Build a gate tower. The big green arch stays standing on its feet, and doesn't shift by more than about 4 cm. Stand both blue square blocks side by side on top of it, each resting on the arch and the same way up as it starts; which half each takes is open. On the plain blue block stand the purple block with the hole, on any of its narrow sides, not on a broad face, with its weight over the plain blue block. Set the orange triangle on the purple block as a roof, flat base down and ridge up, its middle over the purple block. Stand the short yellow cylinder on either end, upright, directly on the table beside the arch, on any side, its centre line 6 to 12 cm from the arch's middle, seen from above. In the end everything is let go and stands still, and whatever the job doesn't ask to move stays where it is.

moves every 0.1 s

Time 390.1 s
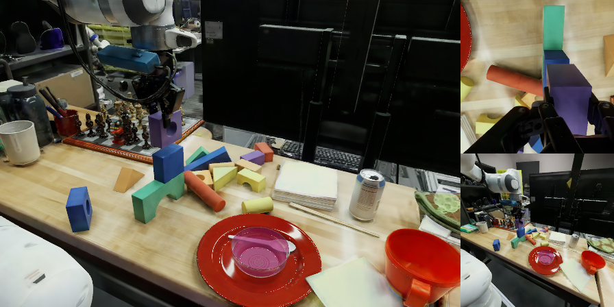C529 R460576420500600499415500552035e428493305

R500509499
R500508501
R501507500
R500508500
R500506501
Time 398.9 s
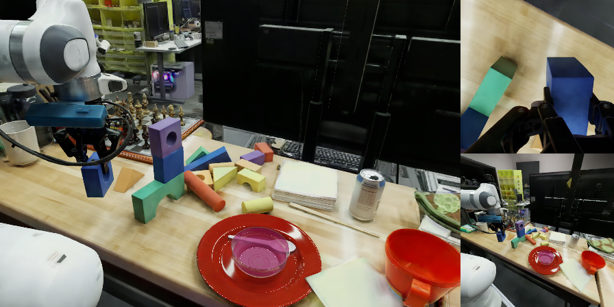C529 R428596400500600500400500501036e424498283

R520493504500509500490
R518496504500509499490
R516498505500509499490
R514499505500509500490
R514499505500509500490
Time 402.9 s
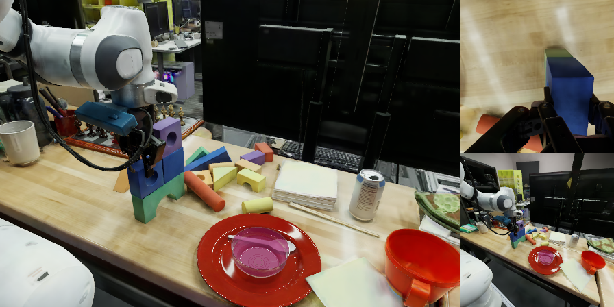C529 R451600405500600499416501553036e422495295

R499501501500500500524
R499501501500500500525
R500501501500500500524
R500500500500500500518
R500500500500500500508
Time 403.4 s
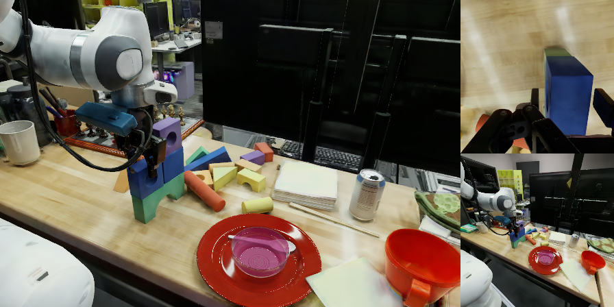C529 R451600405500600499415501553060e422495295

hold
hold
R500485500
R500470500
R499452499499498500500
R498445500
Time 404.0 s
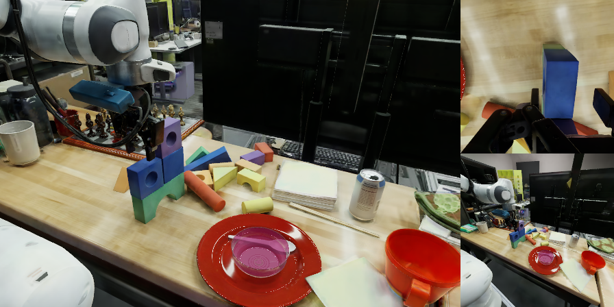C529 R451586406501600500415501552060e421496293

R492448512499498500500
R486453523
R482473529499498500500
R483486530
R485493529
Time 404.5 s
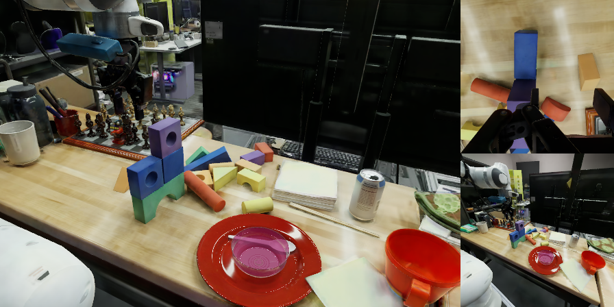C529 R443570418500600499413501550060e424495299

R490494519
R489497519500499500500
R486502523
R482502530500498499500
R485509528
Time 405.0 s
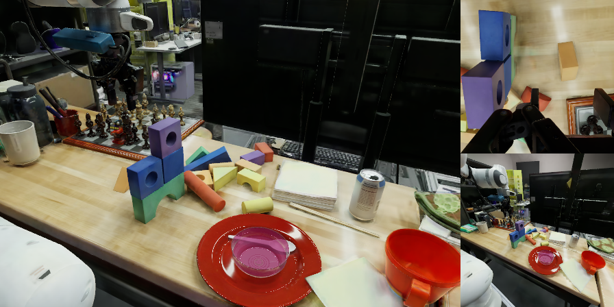C529 R435570431500600499412501548060e427493310

R487514526
R489513518500499500500
R492518515
R494522512500498500500
R494530512
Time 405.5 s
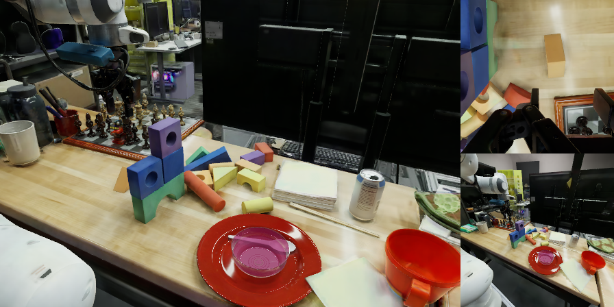C529 R431578439500600499411501546060e430494319

R496530509500498499500
R499523504
R498521501501498500500
R500521501500498500500
R501521500500498500500
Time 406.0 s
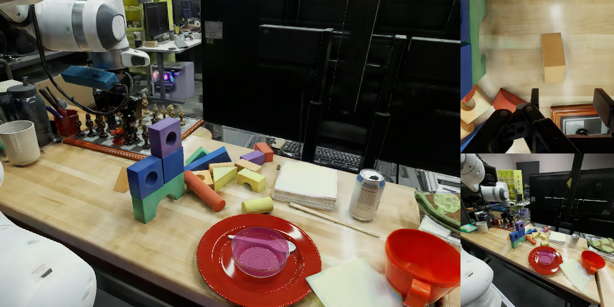C529 R429592441500600499410501543060e432494325

R501517501500498500500
R500515500501498500500
R500515500500498499500
R500515500500498499500
R500515500500498500500
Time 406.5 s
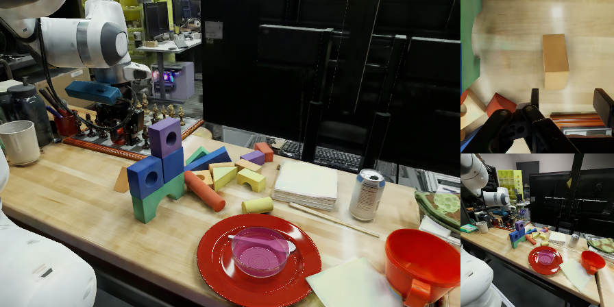C529 R429600442500600499408501540060e433495328

R501514500501498500500
R501515500500497500500
R501515500
R501513501500498500500
R501511500
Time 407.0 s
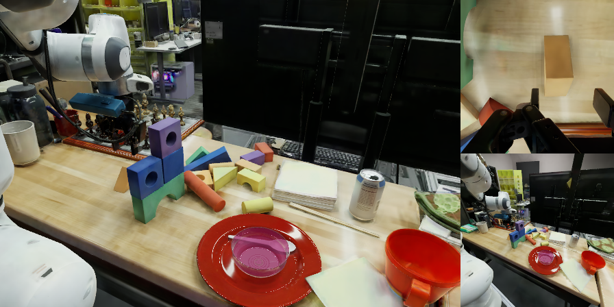C529 R429607442500600499407500537060e434496331

R501509499
R500505500
R500505501500499499500
R500506500
R500508500500499500500
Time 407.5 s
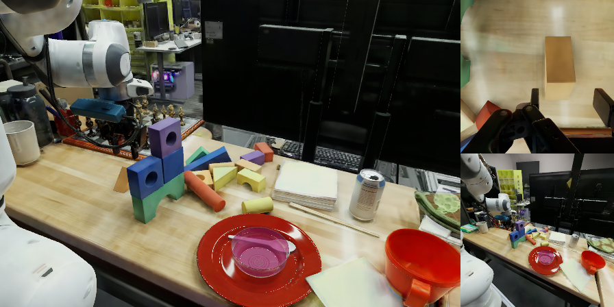C529 R429610442501600499407501536060e435496332

R501508500
R501504500
hold
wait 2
R501505500
R500510500500499499500
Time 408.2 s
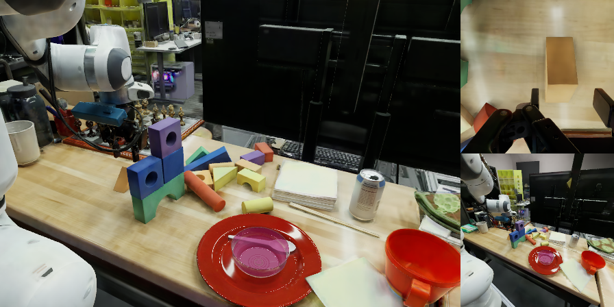C529 R429612442500600499406501535060e435496333

R500514500
R499514500
R500513500
R500513500
R500513500
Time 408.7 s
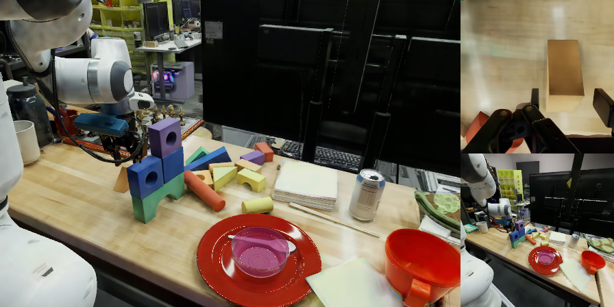C529 R429620441501600499406501534060e437498337

R500513500
R500512500
R500511501
R500508501
R500507500
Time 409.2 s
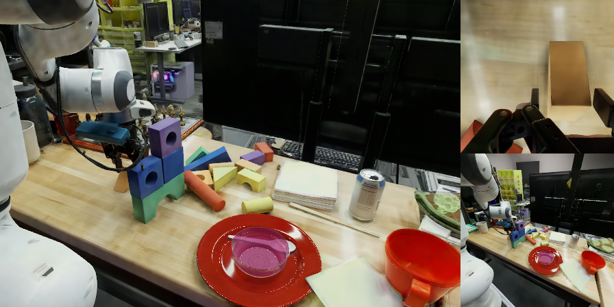C529 R429625442501600499406501534060e438499340

R500507500
R500508500
R500506500
R499504500500500500460
R500502500500500500460
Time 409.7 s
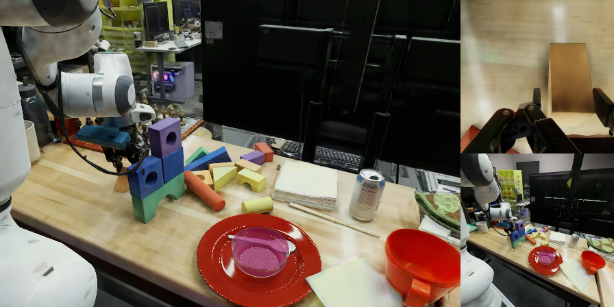C529 R429627441501600499406501534052e438499341

R500502500500500500460
R500501500500500500460
R500501500500500500463
R500501500500500500466
R500501500500500500466
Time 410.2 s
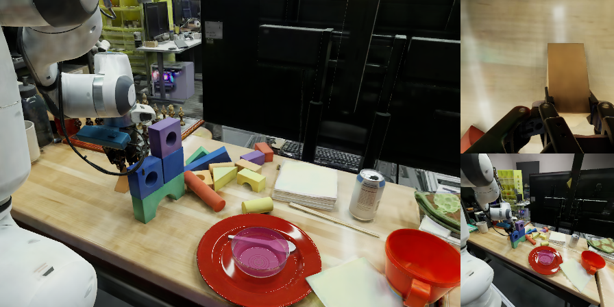C529 R429627441501600499406501534034e438499341

R500487500500500500466
R500474500
R501455498500502500490
R502447495
R507446493499503501490
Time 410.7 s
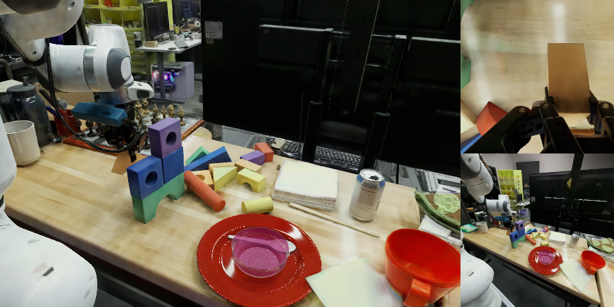C529 R430609441501600500407501537034e434496331

R511448493499503501490
R515450492499502501490
R516451489500503501490
R520453486
R523455485499502500490
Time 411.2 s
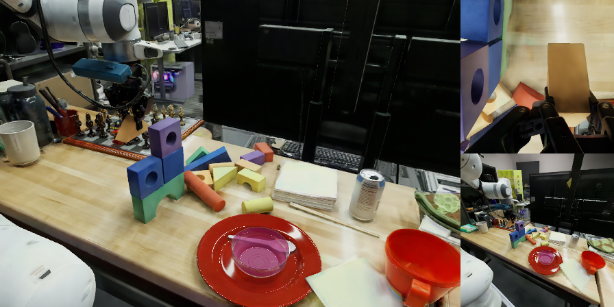C529 R440583436501600500409501541034e431493318

R526458484499503500490
R529459484499503501490
R531462481500502501490
R531464481500502501490
R524475485500503500490
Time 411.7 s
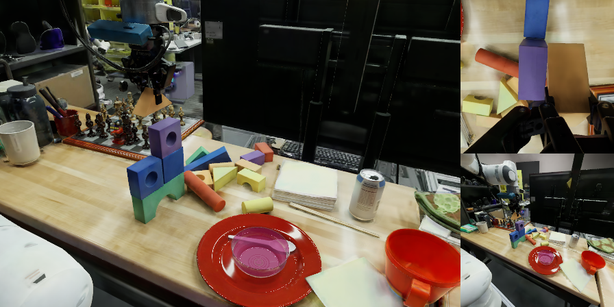C529 R456563428501600500411501546034e429493310

R517483488
R511493492499502500490
R511496493499503500490
R508502494
R505506496500502500490
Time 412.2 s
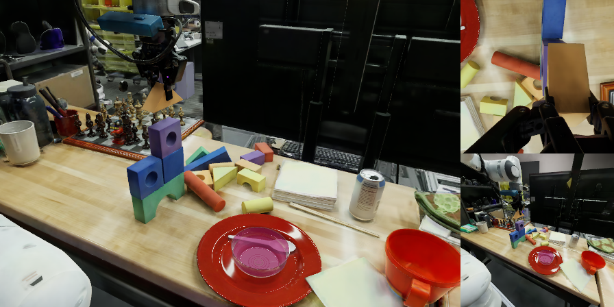C529 R462561424501600499413501550034e429493308

R503507497
R502506498500502500490
R500506498
R500507499500502500490
R500507500
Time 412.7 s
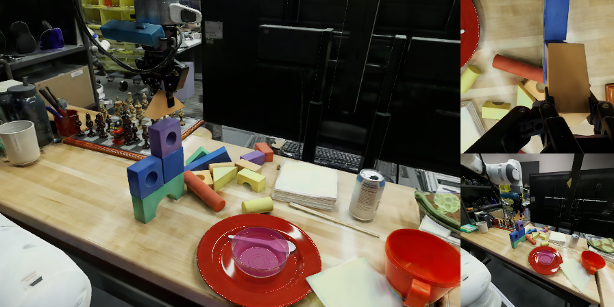C529 R463565424501600499415501552034e429493308

R499503500
hold
hold
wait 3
R500505499
R500509499
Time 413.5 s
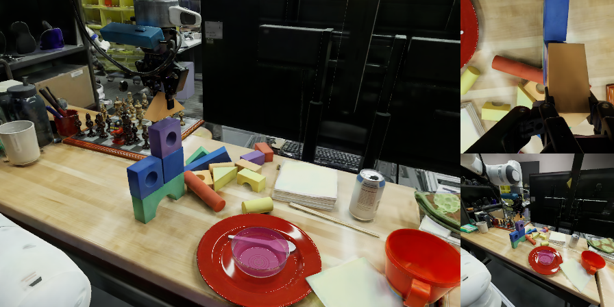C529 R463566424500600499415501553034e429493308

R500510500501500499490
R500508501
R500507500
R501507500
R501506501
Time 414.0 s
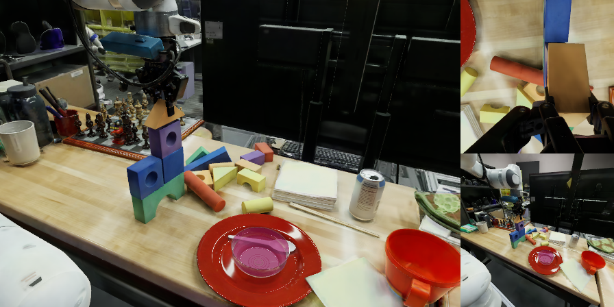C529 R463570424501600499415501553034e428493308

R501505501
R500504501
R500503501
R501503501
R501502501500500500527
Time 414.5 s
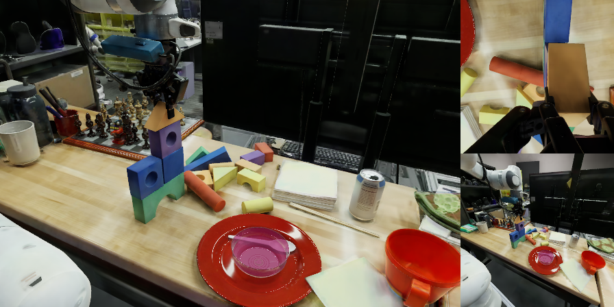C529 R463571424501600499415501553034e428493308

R501501501500500500527
R500500501500500500527
R500500501500500500518
R500501501500500500509
hold
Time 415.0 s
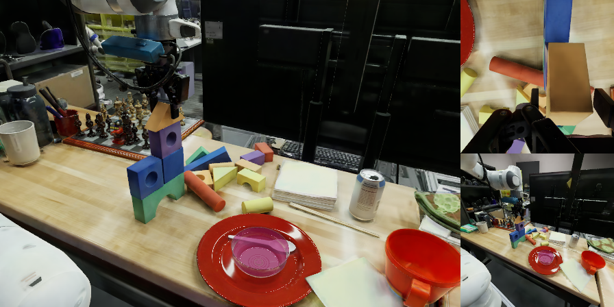C529 R463572424501600499415501553060e428493308

hold
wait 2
R501486499
R501472499
R500454499
R499448498
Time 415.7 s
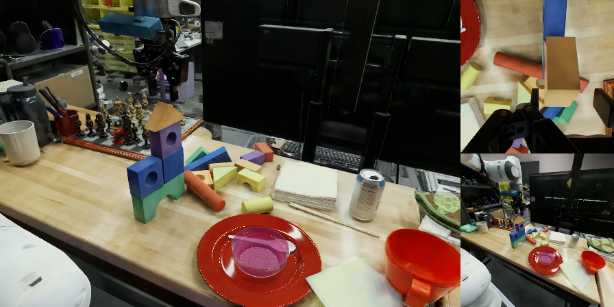C529 R463558424501600500415501553060e429493308

R514464498498502502494
R529484497496504503494
R525501500496503502500
R519508501497502501500
R518513497498502501500
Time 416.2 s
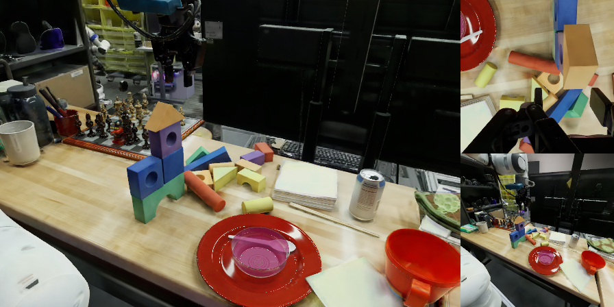C529 R472553424499600495418502557054e432493313

R530520496497503503500
R521514500499502502500
R516511501499502501500
R519512498498502501500
R531521496497503503500
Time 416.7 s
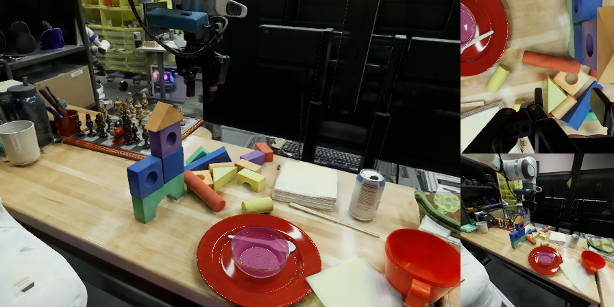C529 R484560422495600492421502561054e436493318

R521515500498502502500
R517510501499502501500
R519511498498502502500
R531520496497503503500
R521514500498502502500
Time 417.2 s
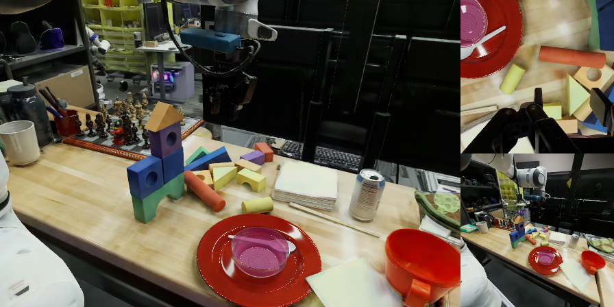C529 R499571421490599487425501566054e444495326

R516509501499502501500
R520510498498503502500
R530519496497503503500
R532522500497503504500
R527518501497504503500
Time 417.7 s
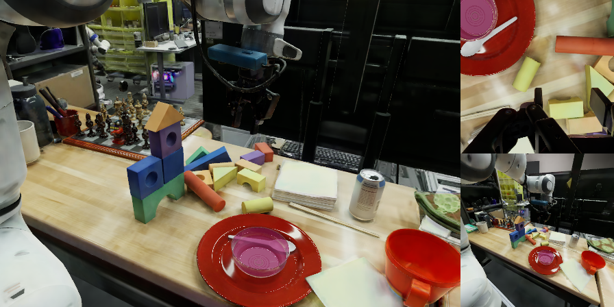C529 R511580421486598483429501570054e452498334

R521511499498503503500
R522513499498504503500
R524515499497505504500
R518511499498503503500
R517510500498502504500
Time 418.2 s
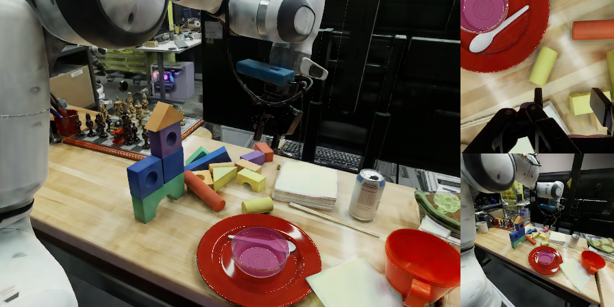C529 R523587420479596480434501575054e462504342

R516508499497504504500
R522513499497506505500
R523516501497506505500
R517511500497505505500
R515507500497505505500
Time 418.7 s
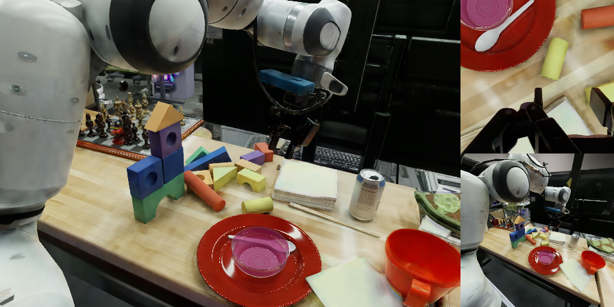C529 R532594419470592476441502581054e471513349

R514510499497505505500
R512511499497505505500
R509510500498506506500
R508509500498506506500
R506510498498505506500
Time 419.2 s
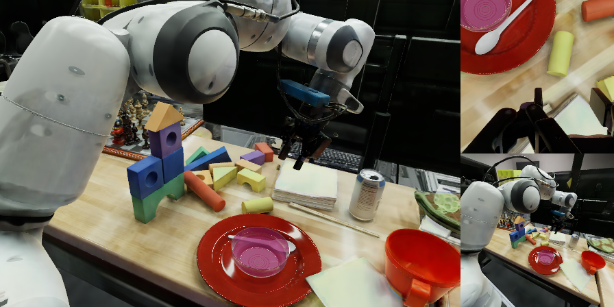C529 R538600418460588475449501586054e479521354

R503510499498505505500
R500510499498506505500
R500511498498506505500
R498512498498505506500
R497511498498505506500
